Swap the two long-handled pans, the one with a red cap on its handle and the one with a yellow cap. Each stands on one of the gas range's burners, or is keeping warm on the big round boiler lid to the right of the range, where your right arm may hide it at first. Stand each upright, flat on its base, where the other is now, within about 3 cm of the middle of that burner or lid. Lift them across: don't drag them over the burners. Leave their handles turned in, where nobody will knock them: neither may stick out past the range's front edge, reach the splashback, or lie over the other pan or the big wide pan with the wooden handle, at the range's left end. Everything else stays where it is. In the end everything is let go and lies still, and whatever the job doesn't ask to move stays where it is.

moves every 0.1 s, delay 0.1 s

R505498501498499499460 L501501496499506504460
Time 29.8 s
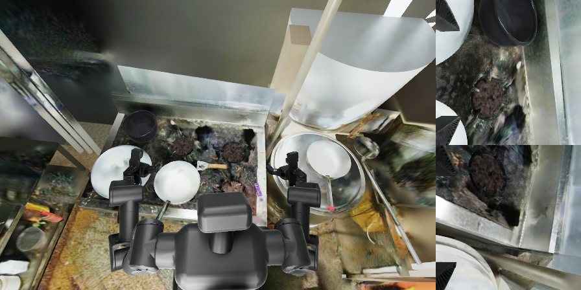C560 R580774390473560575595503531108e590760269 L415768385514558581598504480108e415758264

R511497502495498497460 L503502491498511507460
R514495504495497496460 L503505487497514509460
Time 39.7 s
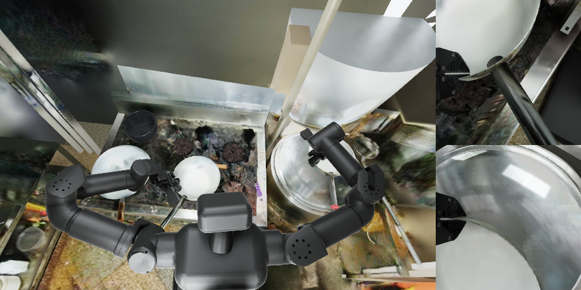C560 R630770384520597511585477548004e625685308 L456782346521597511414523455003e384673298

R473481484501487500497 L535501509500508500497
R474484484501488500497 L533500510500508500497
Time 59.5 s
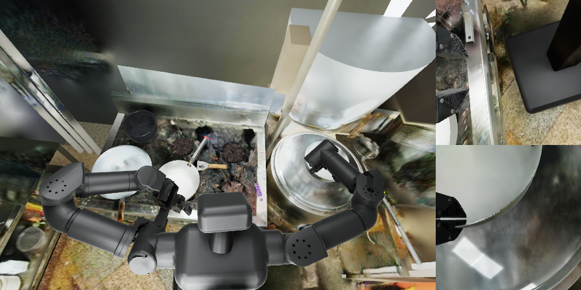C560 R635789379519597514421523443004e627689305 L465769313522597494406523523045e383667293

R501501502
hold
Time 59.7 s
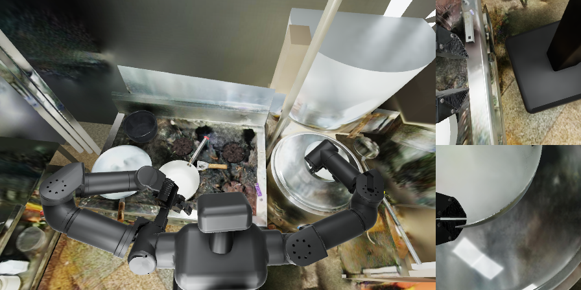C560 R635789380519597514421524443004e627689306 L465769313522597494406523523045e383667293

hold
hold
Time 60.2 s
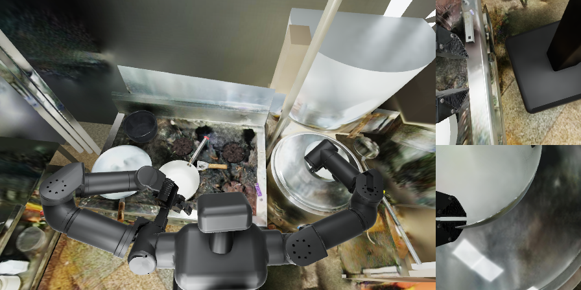C560 R636789380520597515422525443012e627689306 L465769313522597494406523523045e383667293

R500502498499500500507
R499502497
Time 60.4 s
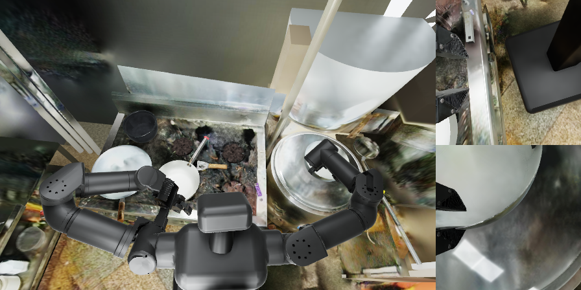C560 R636788381520597515422525443023e627689306 L465769313522597494406523523045e383667293

R500502497
R500502497
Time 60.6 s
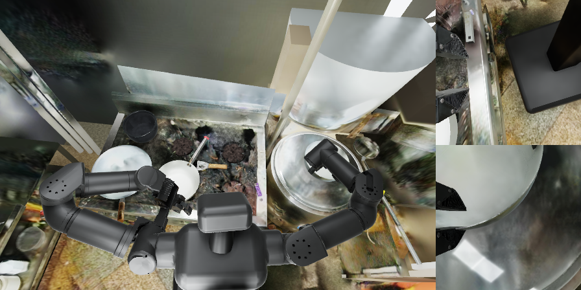C560 R636788381520597515422525443024e627688306 L465769313522597494406523523045e383667293

R500502497
R499501496499500501522
R499499496499500501522
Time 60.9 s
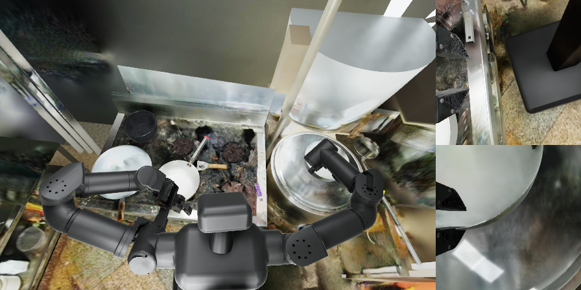C560 R636788381520597515422525443026e627688306 L465769313522597494406523523045e383667293

R498487496499500500517
R496476495499500500507
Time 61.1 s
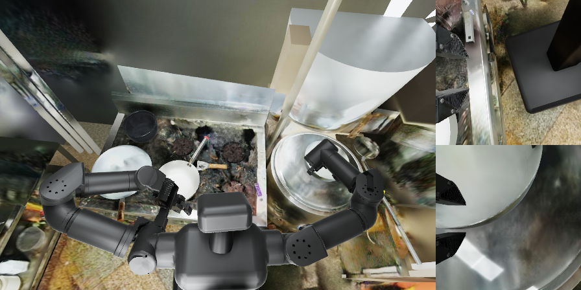C560 R636787380520597514422524443044e627688305 L465769313522597494406523523045e383667293

R494465496
R494460495
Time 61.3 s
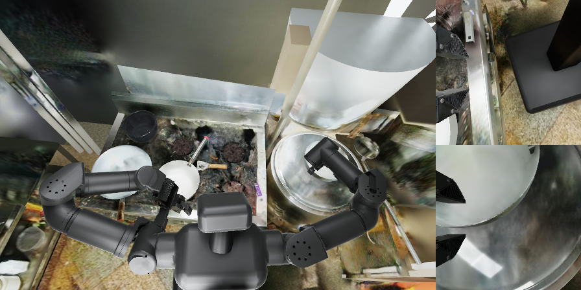C560 R634780379520597513422524442045e628686304 L465769313522597494406523523045e383667293

R493462496
R493465497
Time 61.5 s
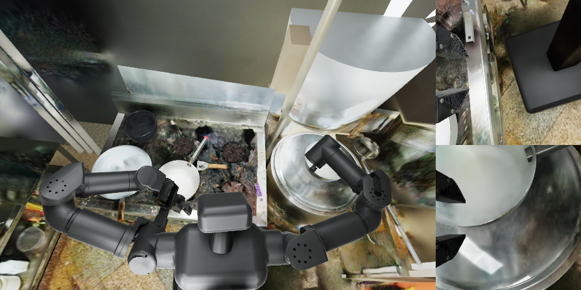C560 R633772378520597514422524443045e628684302 L465769313522597494406523523045e383667293

R496480498
R499494499
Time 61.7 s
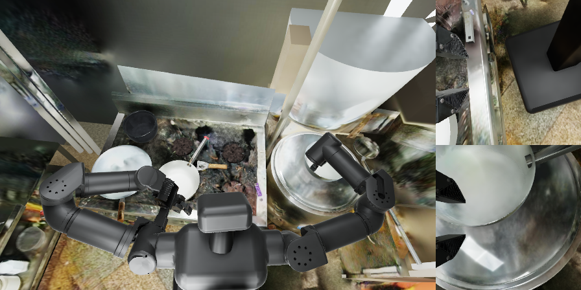C560 R632767378519597514422524442045e629682302 L465769313522597494406523523045e383667293

R500502497
R500501498
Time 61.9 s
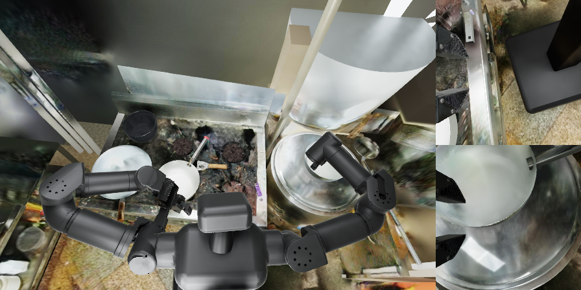C560 R632767378519597514422524443045e629682301 L465769313522597494406523523045e383667293

R500501498
R500501498
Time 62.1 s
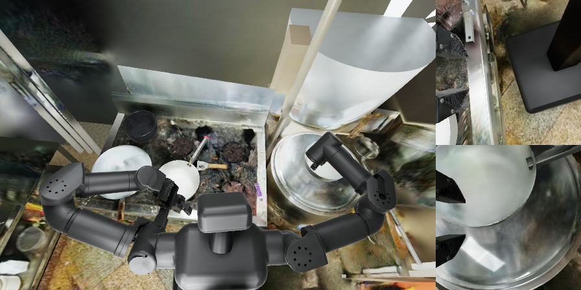C560 R632767378519597514422524443045e629682301 L465769313522597494406523523045e383667293

R500501498
R500501498
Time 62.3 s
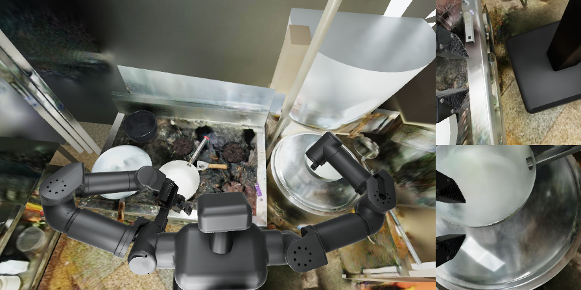C560 R632767378519597514422524443045e629682301 L465769313522597494406523523045e383667293

R500501498
hold
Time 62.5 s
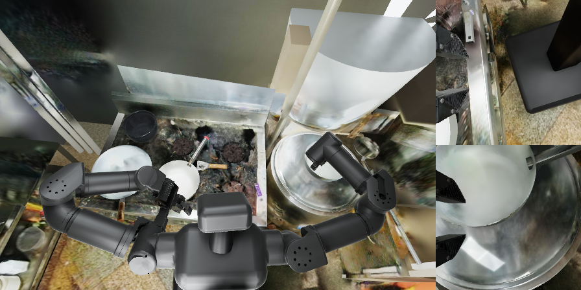C560 R632767378519597514422524443045e629682301 L465769313522597494406523523045e383667293

hold
hold
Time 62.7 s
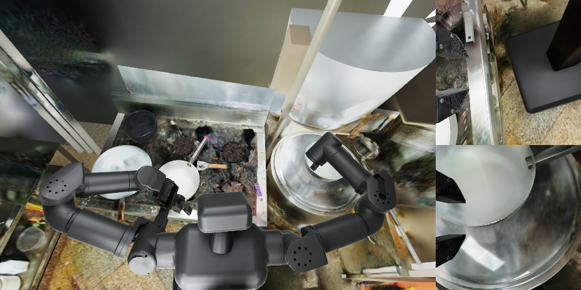C560 R632767377519597514422524443045e629682301 L465769313522597494406523523045e383667293

hold
hold
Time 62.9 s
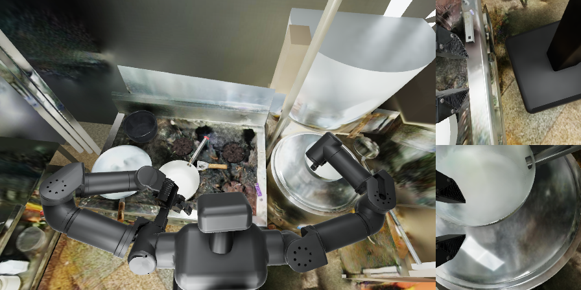C560 R632767377519597514422524443045e629682301 L465769313522597494406523523045e383667293

hold
hold
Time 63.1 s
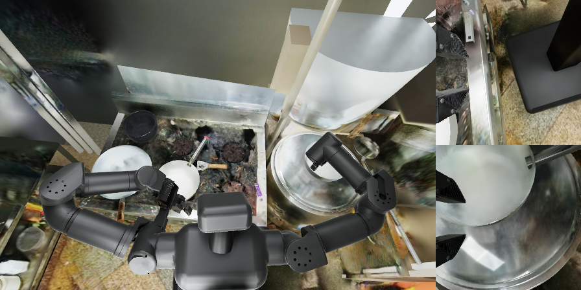C560 R632767377519597514422524443045e629682301 L465769313522597494406523523045e383667293

done
